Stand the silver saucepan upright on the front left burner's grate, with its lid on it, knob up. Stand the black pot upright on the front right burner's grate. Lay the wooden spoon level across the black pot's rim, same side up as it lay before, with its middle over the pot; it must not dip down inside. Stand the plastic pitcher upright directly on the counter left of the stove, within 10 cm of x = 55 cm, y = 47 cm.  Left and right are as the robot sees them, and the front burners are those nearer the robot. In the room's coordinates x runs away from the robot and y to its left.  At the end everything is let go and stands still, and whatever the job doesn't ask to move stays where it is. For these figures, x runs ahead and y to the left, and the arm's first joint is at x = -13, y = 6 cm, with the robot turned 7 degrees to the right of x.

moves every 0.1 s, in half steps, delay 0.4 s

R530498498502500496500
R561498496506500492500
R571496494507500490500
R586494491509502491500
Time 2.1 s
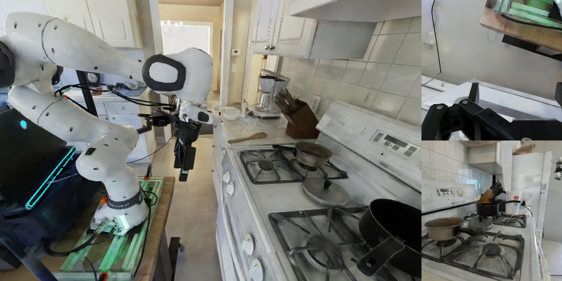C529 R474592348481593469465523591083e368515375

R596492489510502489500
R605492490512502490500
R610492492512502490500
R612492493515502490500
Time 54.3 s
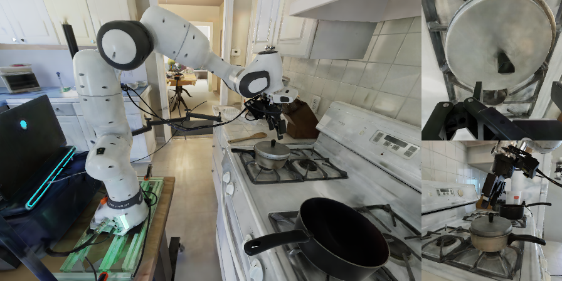C529 R571590422530595510485494599080e440505381

R480542580487488516500
R482540577487488516500
R482538577485488515500
R483536575484488514500
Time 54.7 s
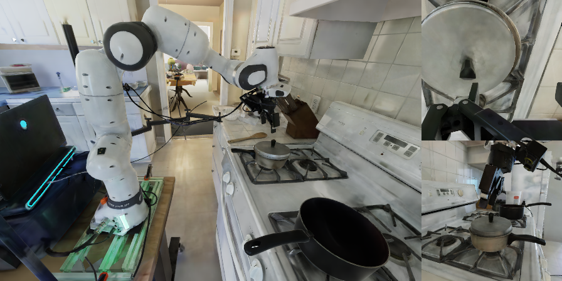C529 R566591434522597511477494597083e441506383

R485536576484488514500
R487534572485490512500
R490532562485492510500
R494526551486494509500
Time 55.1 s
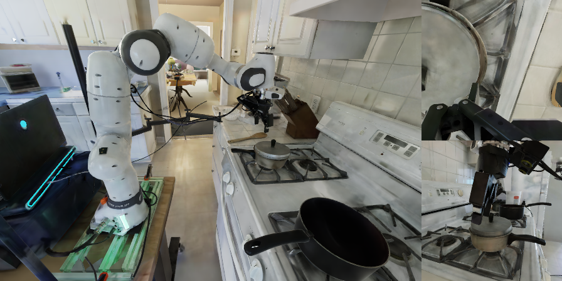C529 R562597447513599510469495595083e447510388

R496520538486496506500
R498514530486498506500
R498510521486500504500
R500508518487500502500
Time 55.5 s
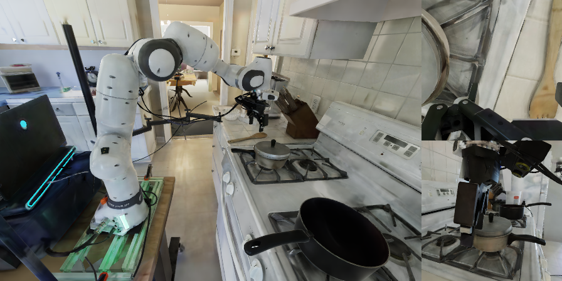C529 R558603460505600508462495592083e453514393

R500508513487502502500
R500504504488502501500
R500504504488502501500
R497504505488502501500
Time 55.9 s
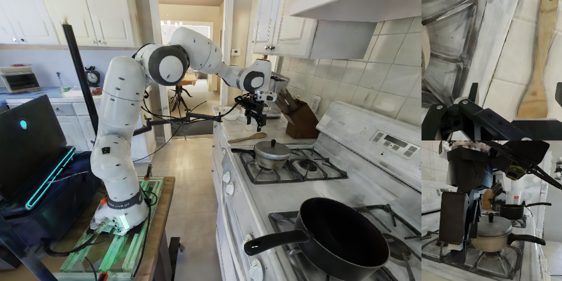C529 R557605465501600506458495591083e457517396

R496504507488502501500
R497504505489502499500
R497502501488502498500
R500500496488504498500
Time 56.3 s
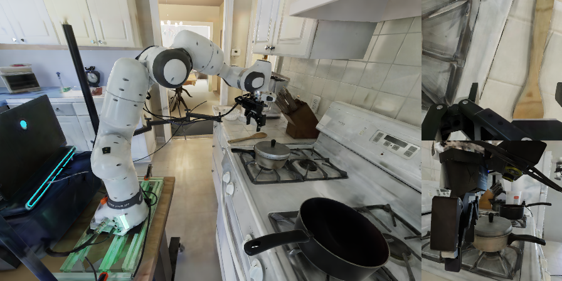C529 R557607468500600505457495590083e459519397

R499498493489504499500
R500498491490504497500
R500498491490504497500
R499498493492504498500
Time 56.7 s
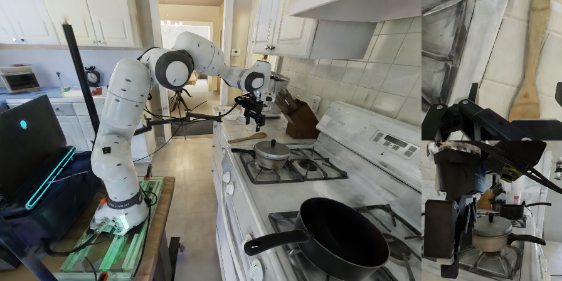C529 R556607470499600505456495590083e460520398

R497500496494502499500
hold
R502502496
R504502497
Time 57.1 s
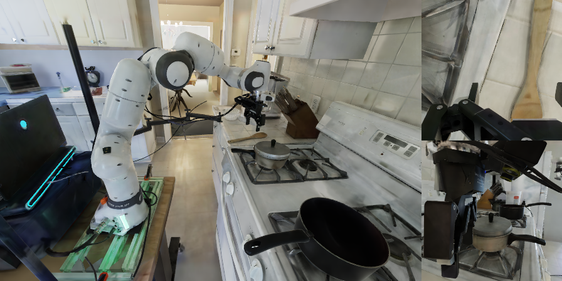C529 R557607469499600502457498590083e460520399

hold
hold
hold
hold
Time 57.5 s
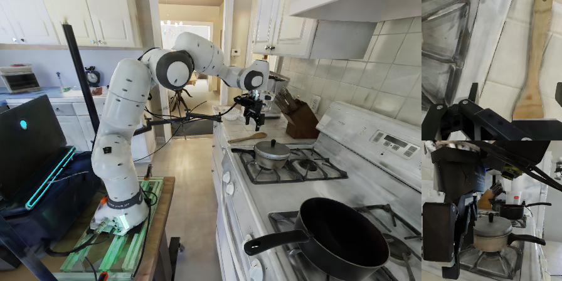C529 R556607469500600500458500591083e460520399

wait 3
R499524515500502500485
R499548531500504500485
R500558538500504500487
R506572548501506498489
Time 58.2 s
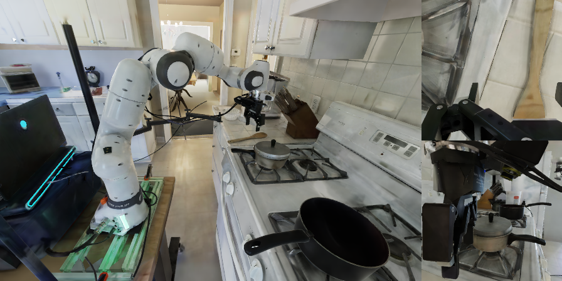C529 R557607469500600500458500591083e460520400

R511578553502506496492
R512574549502504496494
R512562542503504495500
R513550536503504495500
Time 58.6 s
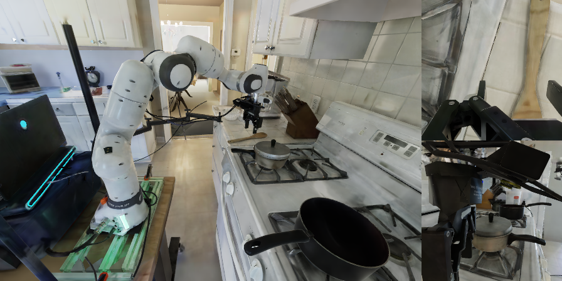C529 R555613472498600499459500591068e462522401

R512536529503502495500
R509530525
R510518519
R511510513
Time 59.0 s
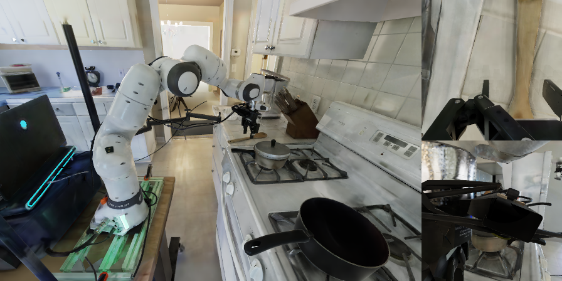C529 R554624478498600499460500592060e465527405

R511504508503504495500
R511500506503504495500
R511500506503502495460
R507500504502502496460
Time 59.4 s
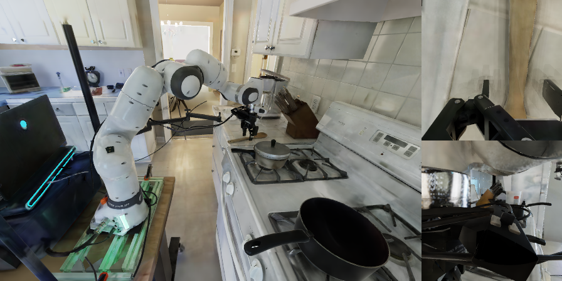C529 R554628481498600499460500591060e466530407

R504502502501500498460
R500502500500500500460
R498502499500500500461
R498502499500500500470
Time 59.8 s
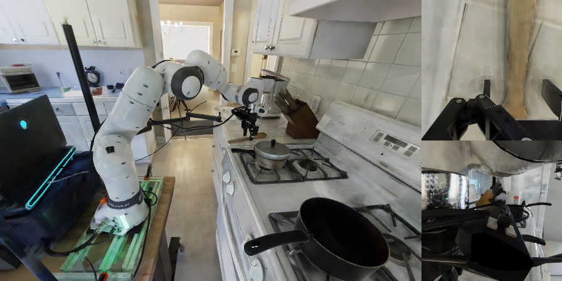C529 R556628482499600500461500592053e467530407

R498502499500500500471
R498502499500500500471
hold
hold
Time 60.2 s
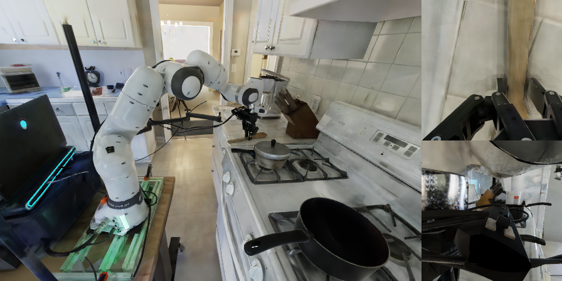C529 R556628482500600500461500592030e467530407

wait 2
R499482488
R500464478
R502442465
R502424454
R498422452
R490428454
R485448465499496506490
R480468474499494506490
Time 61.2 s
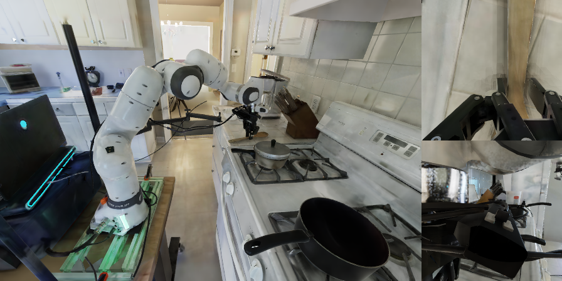C529 R558626481501600500462500592030e466529407

R480482483501494507490
R481486485501494507490
R482486486501494507490
R482484486501494507490
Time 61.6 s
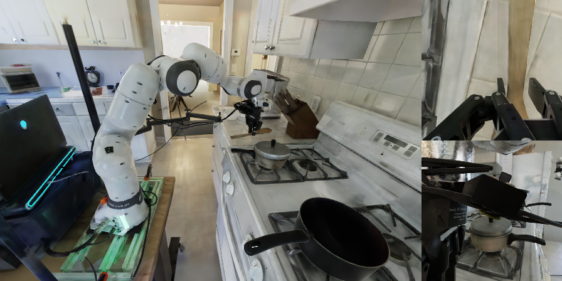C529 R559618477503600500463501593030e464526404

R483484489502496505490
R487488495
R488492501
R492498503
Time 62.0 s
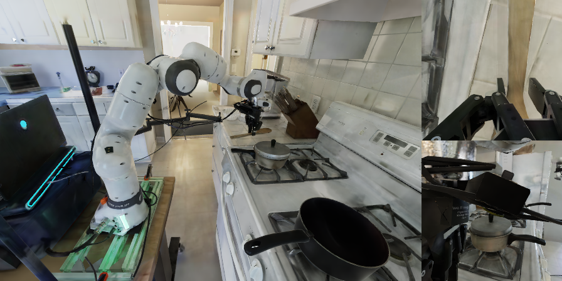C529 R559617475502600499462502593030e464525404

R495502504
R500504504
R503504504
R504502502
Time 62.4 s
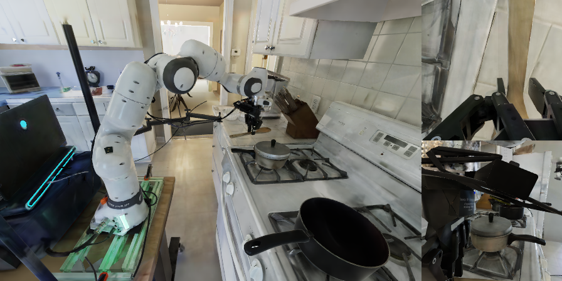C529 R557615474500600500461501592030e463524403

R504502502
R504502502
R503502504
R503502504
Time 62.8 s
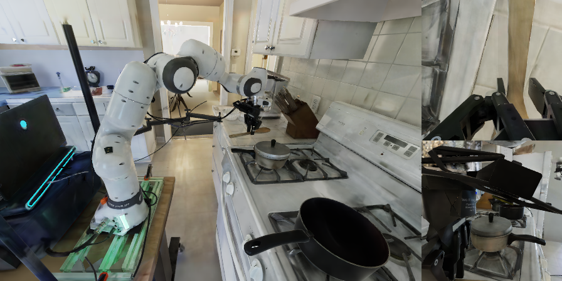C529 R556615474500600500461500592030e463523402

R503502504
R504502502
R504502502
R506470485
R509438466
R512402443
R510376426
R507372409
R507378397
R505408396499504502490
R504434398499510502490
R504456403498514504490
